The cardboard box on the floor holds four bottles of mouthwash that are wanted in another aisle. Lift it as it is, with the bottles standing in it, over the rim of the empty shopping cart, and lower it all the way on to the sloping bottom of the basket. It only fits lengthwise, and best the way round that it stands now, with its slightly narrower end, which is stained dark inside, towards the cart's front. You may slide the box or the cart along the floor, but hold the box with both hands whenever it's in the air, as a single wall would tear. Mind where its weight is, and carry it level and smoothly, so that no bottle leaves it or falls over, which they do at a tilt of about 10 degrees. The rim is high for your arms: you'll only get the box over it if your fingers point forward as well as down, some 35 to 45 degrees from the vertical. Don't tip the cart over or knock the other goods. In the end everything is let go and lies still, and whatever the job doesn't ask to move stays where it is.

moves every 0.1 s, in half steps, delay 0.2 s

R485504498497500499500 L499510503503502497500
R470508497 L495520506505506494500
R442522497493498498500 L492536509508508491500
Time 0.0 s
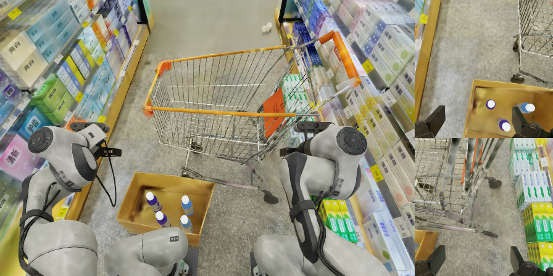C552 R576685370501589546600501495088e552637221 L392685375501589546600500497087e448625237

R419532496489498499500 L490548516513512488500
R421532495490498501500 L493544517511512488500
R419540496488500502500 L493544519511512488500
R419548496489502504500 L494540521511510488500
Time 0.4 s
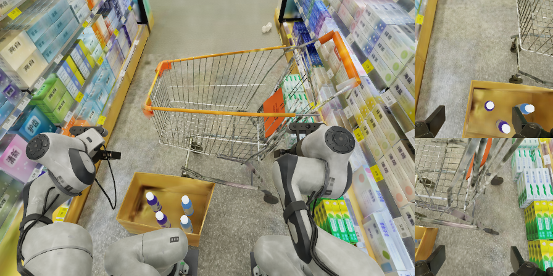C552 R568689370503590543600499497088e553636221 L390691375506587548600496494087e445625237

R415556495486502502500 L494540521512510490500
R432546496489502504500 L495532518508508491500
R433550500490502503500 L495532516508508491500
R431554501489504504500 L493532517508508491500
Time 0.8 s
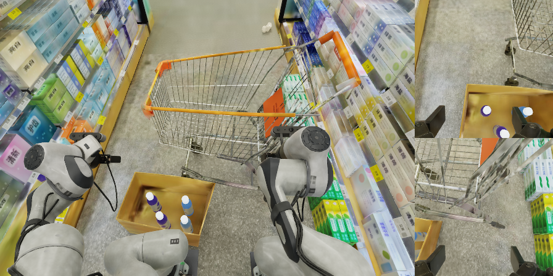C552 R559695369503593538600498497088e554635223 L389696376512585551599492490087e440625238

R423562503489504504500 L491536518508508493500
R436552503490504503500 L492530515506506494500
R437556505490504503500 L494530514506504494500
R435560506491504505500 L494530514505504494500
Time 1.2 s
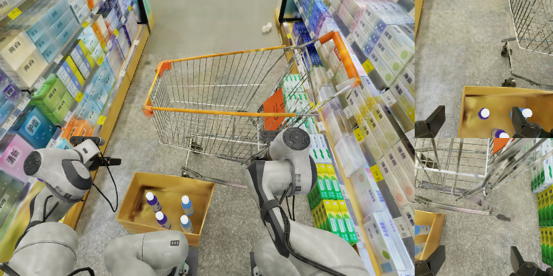C552 R550703368503595531600498497088e555631226 L388701377517583553598489487087e436624239

R428568504489506505500 L492534515506504494500
R440556504491504505500 L493528513505504496500
R440560502491504505500 L492530513505504496500
R438564503491506505500 L492530513505504496500
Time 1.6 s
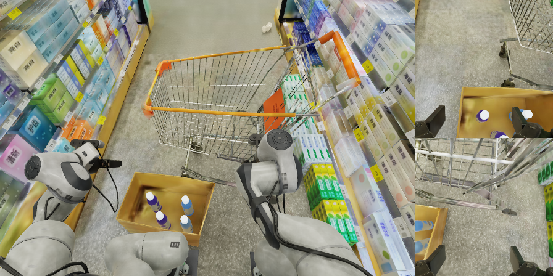C552 R542711368503597526600498496088e555626232 L387706378520582553598486485087e433623241

R432572502489506505500 L492534513505504496500
R442560501491506505500 L493528513505504496500
R440564502489506505500 L493530513
R438566503489506505500 L492530513
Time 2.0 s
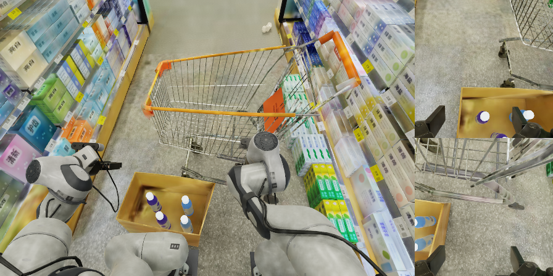C552 R535721368503598521600498494088e555620240 L385711379522581554597485484087e429622244

R432572502489508505500 L489534512503502497500
R440556502491506505500 L493528511
R436560503489506505500 L491532511
R432562504488506508500 L489532512504502499500
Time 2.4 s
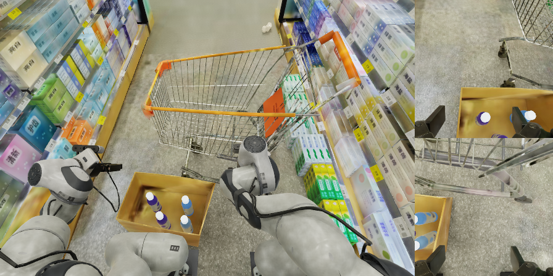C552 R528731367503599515600498493088e554615250 L384715379523581555597483483087e426621246

R426570504488508508500 L487536512
R437556505490508507500 L490530509
R436562503490508507500 L490532509
R434564502490508507500 L490534509504502499500
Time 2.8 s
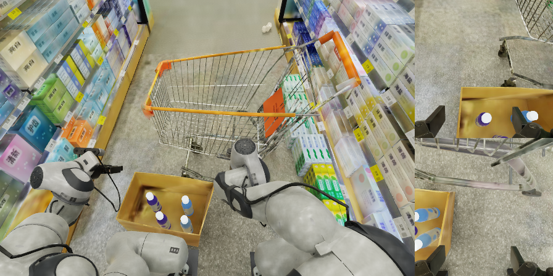C552 R522740366502599510600499491088e552611262 L383720380524580555597483482087e423621249

R429572501488508508500 L488540510
R439558500490508507500 L490534509
R439562500490508507500 L488536510
R437566501492510507500 L489540512504500501500
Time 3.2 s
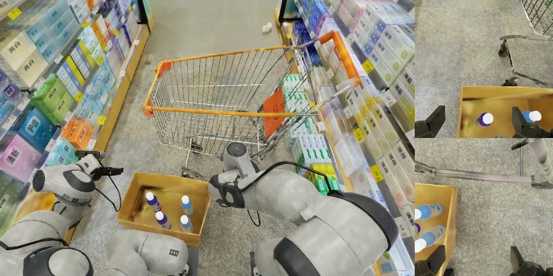C552 R514750365500600505599500489088e550609276 L382725381525579556597482482087e419621251

R435572499492510507500 L487546510
R446560500493508504500 L488538510
R447562498493508504500 L488546510
R445564498494508506500 L488554510505498503500
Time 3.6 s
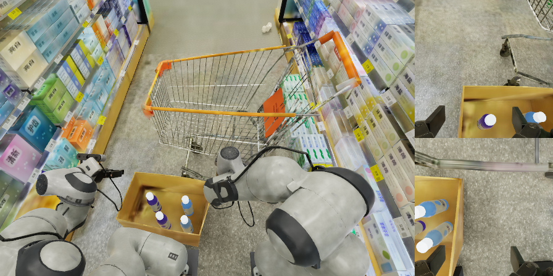C552 R506759363497600500599503486088e548609290 L381730381526578557597482482087e415621254

R439570494496508508500 L485564511506498505500
R450554495497506505500 L490552509
R449552484498508507492 L492562509506500505492
R445548477500508506492 L492572509506498505492
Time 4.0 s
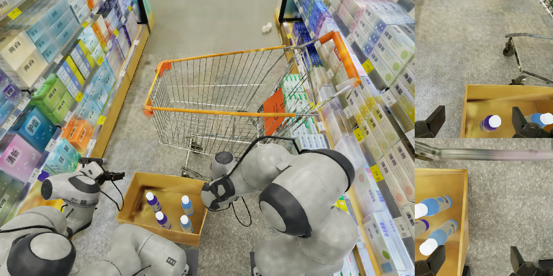C552 R500769362495600497598505482088e546612303 L379738382524578558597483482087e408622258

R447540477504508505492 L492572509508498504492
R451532469506508505490 L497580511510498505489
R458526467510508505490 L501582516514498504490
R467520466512508505491 L507580521518498503490
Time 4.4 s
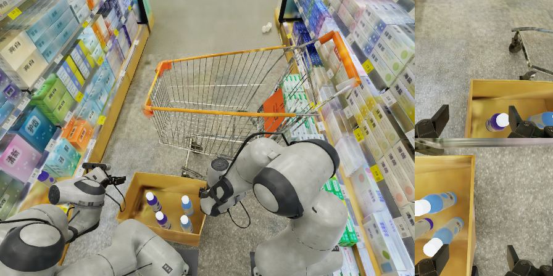C552 R492777358492600497597508478079e543616313 L376751382520579558598487483079e399626264

R477514461514508504493 L512584524519498500493
R484508457513508502493 L515582527520500498494
R491502465513506502494 L512564526520500498494
R495500470513504502500 L508556527518500498500
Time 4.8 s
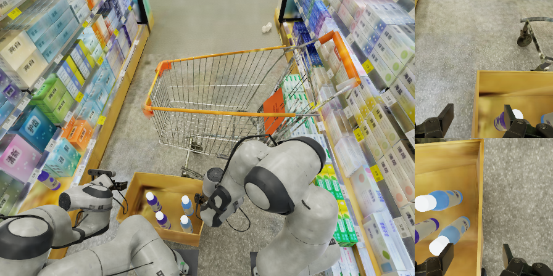C552 R487780353489599502596511475062e538618315 L375764382516578560598492485063e388634267

R499500475511504501500 L503548529518500498500
R499500477509504501500 L499544525515500502500
R501498483507502502500 L499530525513500500500
R500502487505502503500 L499526525513500500500
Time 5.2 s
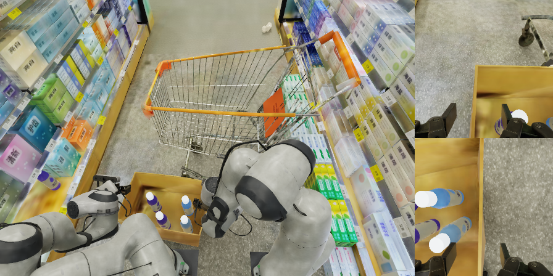C552 R485781349490599507596512474063e533618312 L376773382516575564598492485063e379644267

R503506491 L499522523511502501500
R502510493 L498522520509502501500
R501512491503504501500 L500522519509500501500
R500512492 L500520519509500501500
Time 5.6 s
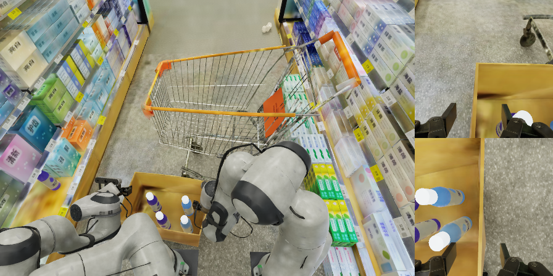C552 R485782348489599509596513475063e530619311 L376777383516574565598492485063e376649267

R498510492504504501500 L502520518509500503500
R498508492505504503500 L502520518509502501500
R498506494503504503500 L502516518509502501500
R499502496 L502510518509502501500
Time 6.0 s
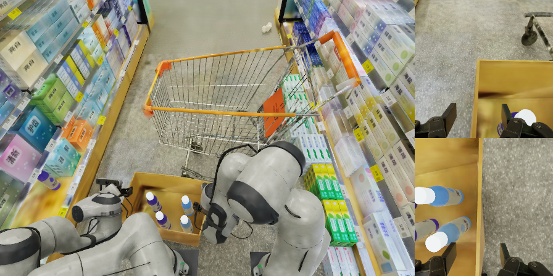C552 R485784348490599509596513475063e528620311 L376779383516574565599492485063e374652267

L502504518509500501500
L501502516509500501500
R500496500 L501500516509500501500
R500496500 L501500516507502502500
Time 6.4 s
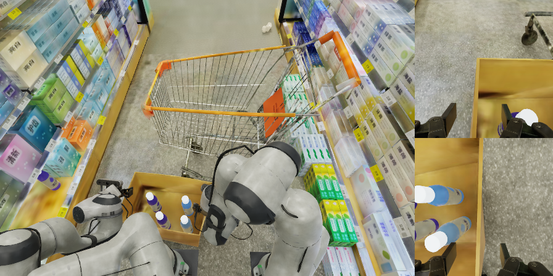C552 R485785347489599510596513476063e527621312 L376781384516574566599492485063e373654267

R502496499 L500500515507502502500
R503496497 L502500514507502502500
R503496497 L502500514507502502500
R503496497 L502500514507502502500
R503496497 L502500514507502502500
R503496497 L502500514507502502500
R503498497 L502502514506500500500
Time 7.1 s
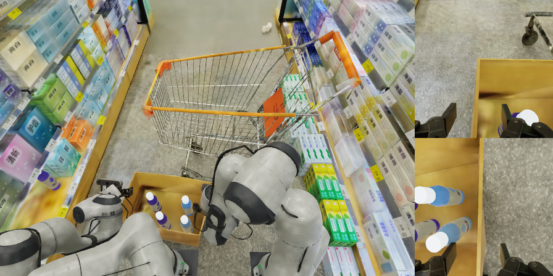C552 R484785347489599510596513475063e527621312 L375781384516574566599493485063e373654267

R503498497 L501502510
R501498497 L500502506
R501498497
hold
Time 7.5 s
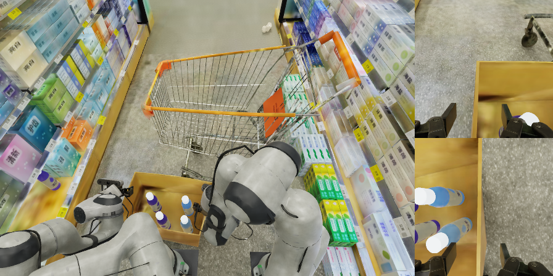C552 R485785347488599511596514474063e527621312 L376781385516572567598493484063e372656266

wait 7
R498508501 L502510499
R498520501 L503522501
R497540503 L503542503
R497556503 L504554507
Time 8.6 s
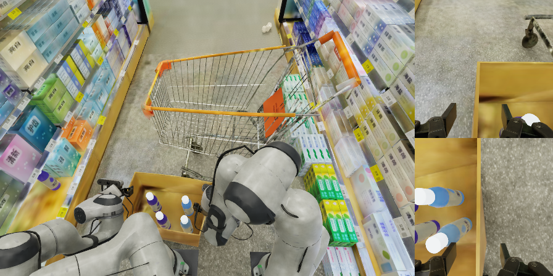C552 R485785347488599511595514474063e526621312 L376781385516572568599494484063e371658266

R495556504 L504548511
R490556507499498498492 L502546514500498500492
R485552511499498498492 L500540513500498500492
R483546514499496498493 L499536511499500503493
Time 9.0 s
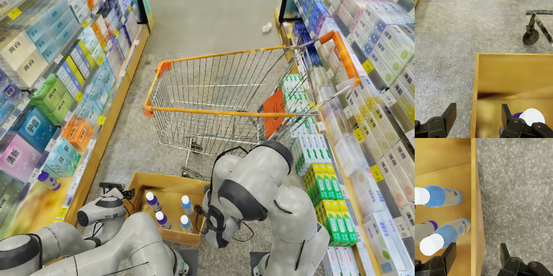C552 R486789346488599511595515473063e523624315 L376787385516572568599493484063e369663266

R483542512 L498530507
R485536511 L496524508
R485532511 L495522506
R486532509 L495522506
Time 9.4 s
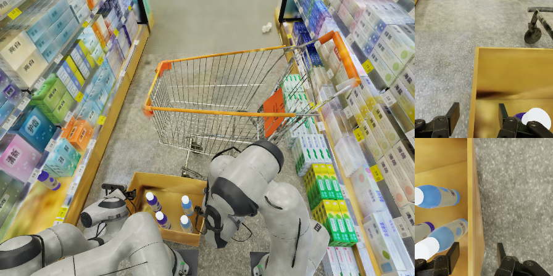C552 R485794347488599510595514472055e519628319 L377792385515571568599493485055e367669267

R486532509 L495524506
R488530508 L495522506
R488526508 L495516506
R488520508 L497510505
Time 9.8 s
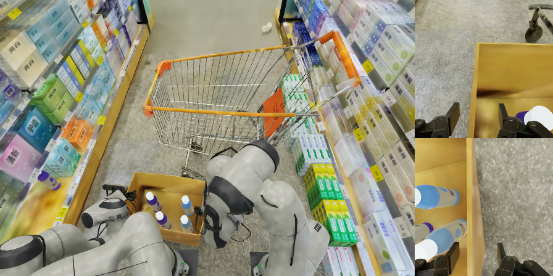C552 R485796347488599510595514472055e517630320 L376795386515571568599493485055e366671267

R490516507502496499460 L497506505498500501460
R490514507502496499460 L497504503498500501460
R489514505501496497460 L497504503498500501460
R491514505501496497462 L497504503498500501460
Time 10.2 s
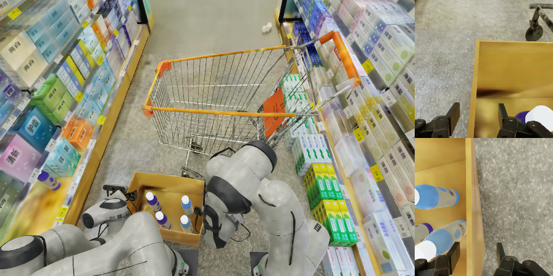C552 R484798347488599510595514472038e516632321 L376796386515571569599493485040e366673268

R491514505501496497477 L497504503498500501475
R497516503499496498488 L507504502497502499486
R501516502499496496494 L511504503497502499491
R501516502499496496494 L511504503497502499491
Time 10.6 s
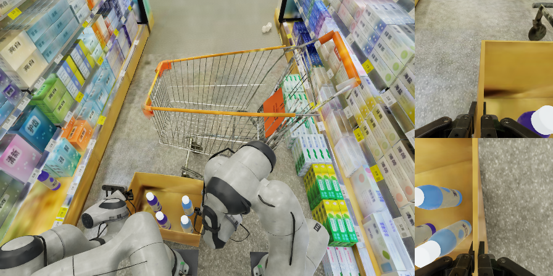C552 R483797348487599511595515472006e516632321 L374796386514571569599495486008e366673268

R501516502499496496494 L511504503497502499491
R501516502 L511504503
R501516502 L511504503
R501516502 L511504503
R501516502 L511502503
R501516502 L511502503
R501516502 L511502503
R501516502 L511502503
R501516502 L511502503
R501516502 L511502503
R501516502 L511502503
R501516502 L511502503
R501516502 L511502503
R501516502 L511502503
R501516502 L511502503
R501516502 L511502503
R501516502 L511502503
R501516502 L511502503
R501502502 L511490503
R499488503 L509476501
R494460502 L504446501
R488430502 L498418501
R473388500 L483376499
R458346500 L468336497
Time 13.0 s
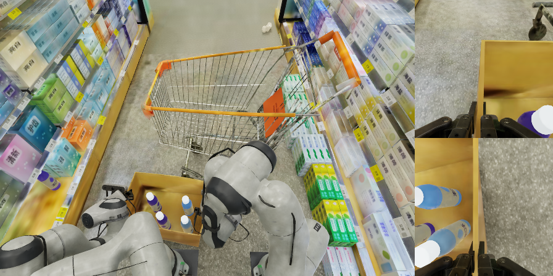C552 R483797348490599509595513473006e517630319 L374796386514571569599495485008e367671267

R465356501504498505494 L470348492
R460338494504498505494 L466336484
R462332487 L468336477494500495492
R460320485 L462328478494500495491
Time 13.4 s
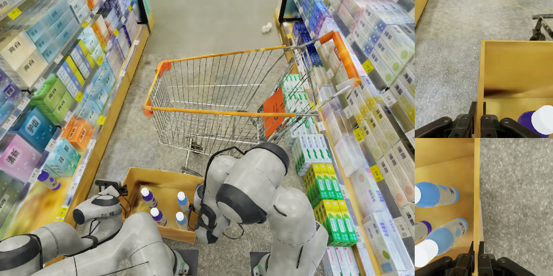C552 R476784349490599509596512474006e525621310 L368780388513570570599496485008e372660264

R473354487 L477362480494498495491
R472348492 L474360483492498496491
R472344498505502503493 L471356488492498496491
R463326503507504502493 L460340494494498495491
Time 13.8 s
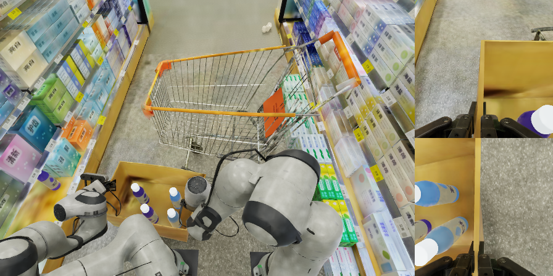C552 R470768346489599509596513474006e536613299 L362764386514570570599497484008e381646259

R471356507507504502493 L470370497494496495491
R471346509511502503493 L468364499494496495491
R473338513513504502493 L470358503494496495491
R472318517517504501493 L467338508496498495491
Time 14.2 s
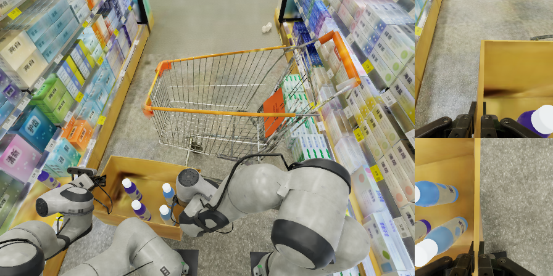C552 R464751344489599508595513473006e547609290 L356747384514570570599497484008e392635255

R479344521517504501493 L474366510496496495491
R484334524521504500493 L476358512496496493491
R493326525523506499493 L486352515498496492492
R500356527521504500493 L493378517498496492492
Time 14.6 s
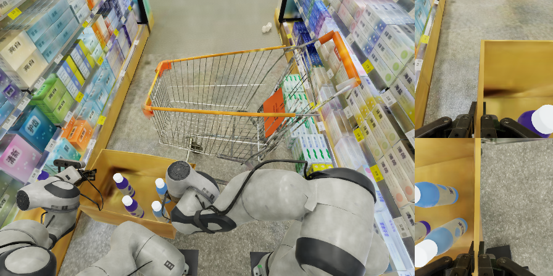C552 R459734343490599509595513473007e555608283 L352730383513571569599498483008e402629252

R501338529525506499493 L493358519500496492492
R505324530529506497493 L498344520500496492492
R510352531525506499493 L502368518500496492492
R511334530529506499493e557510453 L502350518500496492492
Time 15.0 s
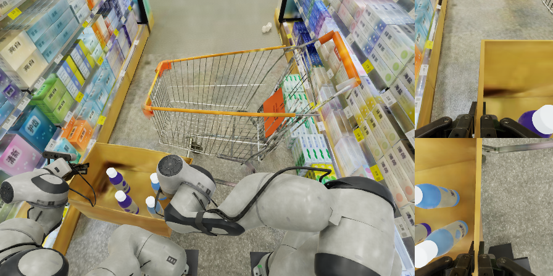C552 R457719342491599513595513472007e561608278 L350715383513572569598499482008e409625251

R517320528531508499493 L507338517500498492492
R517350528527508498493 L509366516500498492493
R519332521529508497493 L510348513500498492493
R522322516530510497493 L515332508500498492493
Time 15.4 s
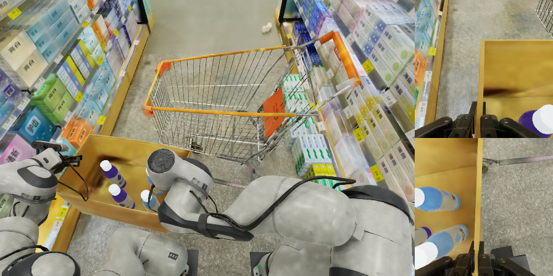C552 R456703342492598519595513472006e566609273 L349700384514572569598499482007e415623249

R522350516529508497494 L513358508500498492493
R523332514530508497494 L516338505501498491493
R528320510532508496494 L520326502503498491493
R529348514528508495494 L520352504503496491493
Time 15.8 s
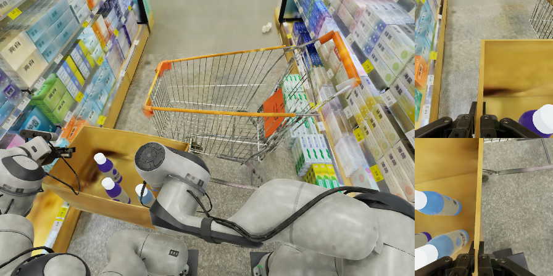C552 R456685340495596526595513471006e569610270 L350683384514573567598499480007e419622249

R532332509530508497494 L523334501503498491493
R535320506532508496494 L527322498503498491493
R535346510528508495494e510510464 L525350501503498491493
R536330508530508495494e503508463 L527334498503498491493
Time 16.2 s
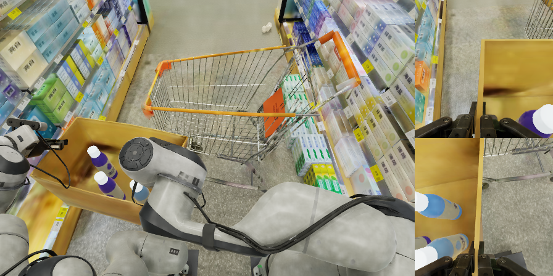C552 R456671338497595531594513470006e570610268 L350670382515573566598499479007e422621248

R540320506530510495494 L530324497503496491493
R540348513528508495494 L528352502503496491493
R541332510528510495494 L531336499504496492493
R544322514528510495493 L532326501504496492493
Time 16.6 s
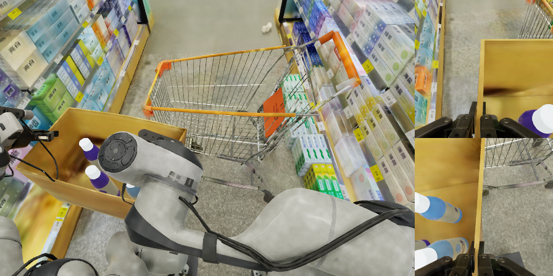C552 R456655334499593536594513469006e569611266 L351653380516573566597498478007e423621248

R542348520526510496493 L528354504503496491492
R540332521526510496493 L529338506503494491492
R543320531524508497493 L529328514503494491492
R540348536522508495493 L528356523501494491492
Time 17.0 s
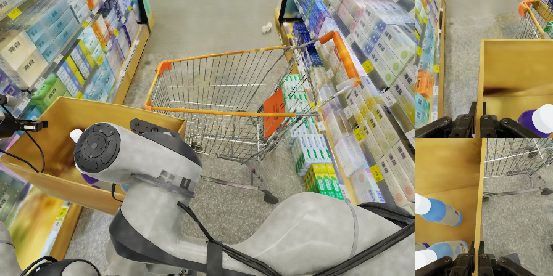C552 R458639331500591541594514469006e568611265 L353637377517573567597498477007e423621248

R543330543522506497494 L530340528502494493492
R539366544520508498494 L528378535500496494492
R544352562518506498494 L531366547500494494492
R544380560516506499494 L531392547500494494492
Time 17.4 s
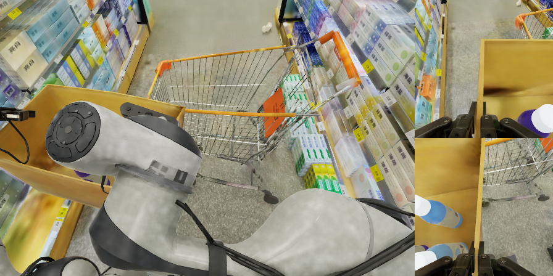C552 R460622330501590544594514470006e563610268 L354620374516572568598498479008e422620250

R550358574516504499494 L534372556500492494492
R546382565516504499494 L534392554502494493492
R556368592516502499494 L540380569502492493492
R550392581516504499494 L537400566504494492492
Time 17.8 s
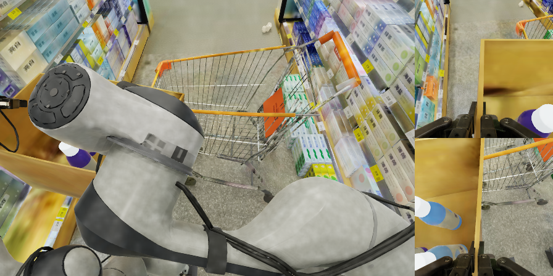C552 R461613333500590544595514471006e560609270 L355611375515573567598498481008e421618255

R560378605516500499494 L543388579504492492492
R555398588516502499494 L543406570504494492492
R563402596515502502494 L548408575504492492492
R569406600515502502494 L556412579504492492492
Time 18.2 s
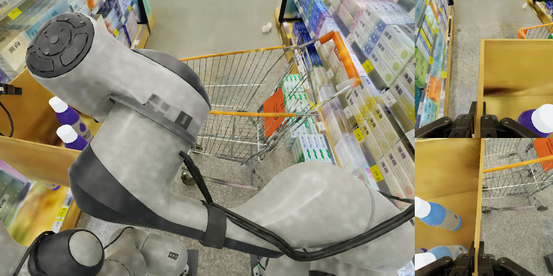C552 R464603341499589545596513475006e555609275 L356601379512573567599498485008e421615262

R576406608515500502494 L562412583504492492492
R571412595515502502494 L559420576504492492492
R577416598515502502494 L564424578506494492492
R583420598515502502494 L571430580506494492492
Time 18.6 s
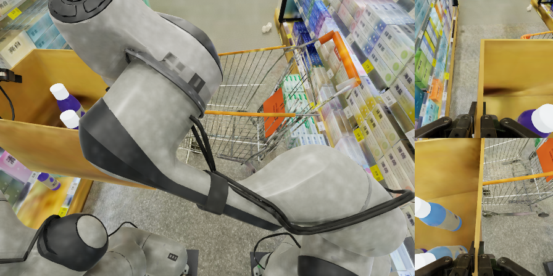C552 R467598350497589545597514478006e553609279 L358596384510573567599498488008e422613268

R588422602515502502494 L577430585506492492492
R582428590515504502494 L574434575506494492492
R591428589513504502494 L581434579506494494492
R595432590513504502494 L586434582508494493492
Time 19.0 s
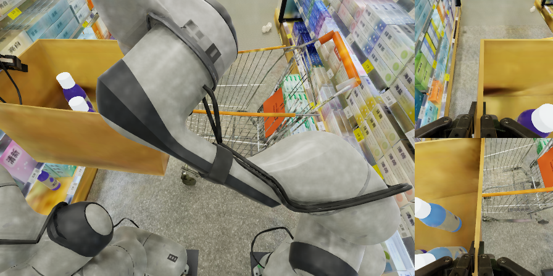C552 R473593362497589546597513482006e551609283 L363591392508574567600498491008e423612274

R603432594511504503494 L596434585508494493492
R593436582512504505494 L587438578508496493492
R598440580512506505494 L591438578509496495492
R602440577512506505494 L595440577509496495492
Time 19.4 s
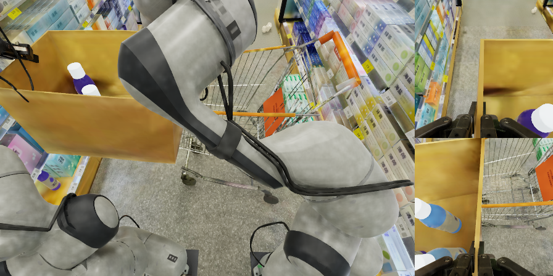C552 R480590370496589546598513483006e551609285 L369589398507574567600497493008e425611277

R611440581514506504494 L605440582509496495492
R599442570514506504494 L593442571509498495492
R603444568512506505494 L598444572509498495491
R604446566512508505494 L602446573509498495491
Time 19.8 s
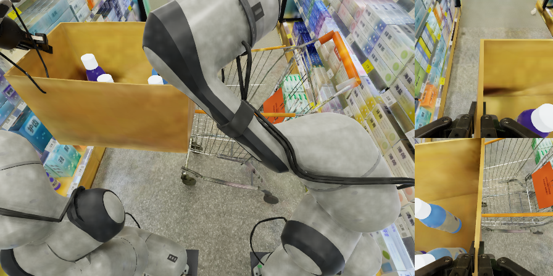C552 R490587378496589546598513484006e552609287 L378586405506574567600497494008e427610281

R614446569514508504494 L610446577509498495491
R601448561514508504494 L597450570511498495491
R603450562514508504494 L600450573511498495491
R605452562513508502494 L604454572509500495491
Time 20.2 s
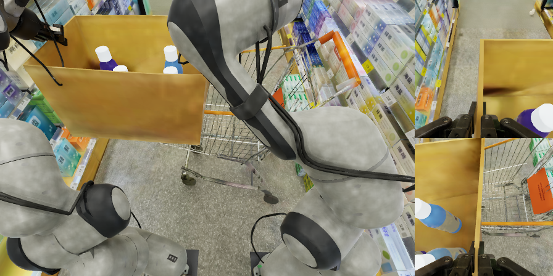C552 R499586384495589545598513484006e554609288 L388585412506574566600497494008e429610284

R612452564511510503494 L610452577509500495491
R601452555513510502494 L599454568509500495491
R602454558513510502494 L600456573509498495491
R603456562513510502494 L602458577509498495491
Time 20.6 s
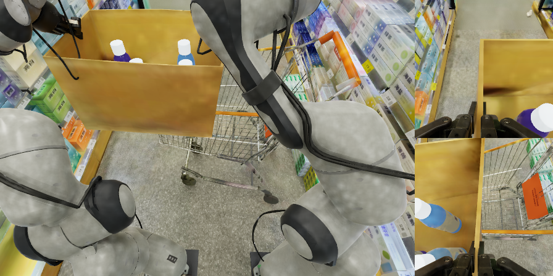C552 R509585390495589545598513484006e555609289 L398584418507574566600497493008e431609287

R609458567513510502494 L607460582509498495491
R596458560513510502494 L596460573511498495491
R597460564513510502494 L598462578511500495491
R598462566515510502494 L597466583511500495491
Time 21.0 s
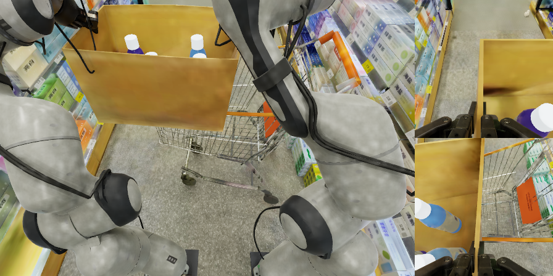C552 R519585396496589545598514483006e556609291 L408583425507575566600497492008e433609292

R602462571515510502494 L601468588511500495491
R592462561515510502494 L592468580510500493491
R592464568515510502494 L594472586510500493491
R592466572515510500494 L592478593510500493491
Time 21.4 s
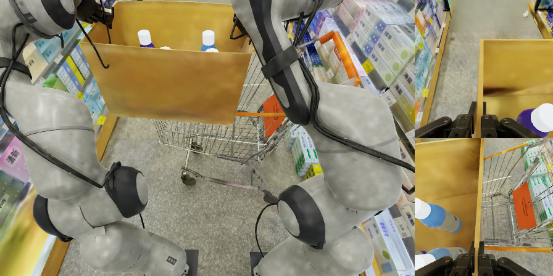C552 R529586405495589545597514482006e556609295 L418584434507575566600498492008e436609298

R594468580516510499494 L597480602510502493491
R584466568516510499494 L587480590510502491491
R583472573516510499494 L585486597510502491491
R579476578516510499494 L581492598510500491491
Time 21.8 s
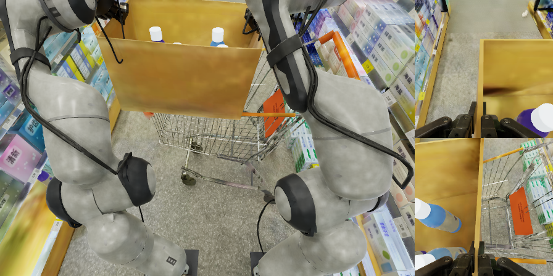C552 R536588412495590544597515481006e556610299 L425585441507575566600499491008e439610304

R579482584516508499494 L580498603510500491491
R571476572516508499494 L572494589510500491491
R568482569516508497494 L569502585510500491491
R563482560516508497494 L564504578509500489491
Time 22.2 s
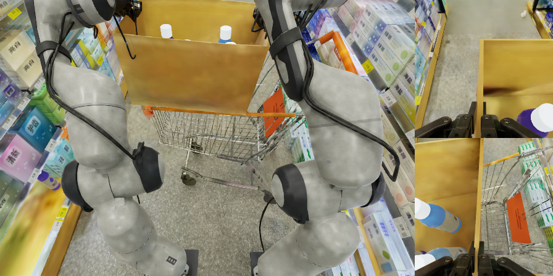C552 R542592421495590544597515480006e556611304 L432588451507575566600499490008e442613313

R558482553516508497494 L560506571511500488491
R557482547516508497494 L559504563509500489491
R554478538516508499494 L556498552509502489492
R553480528516508499494 L555498542508502487492
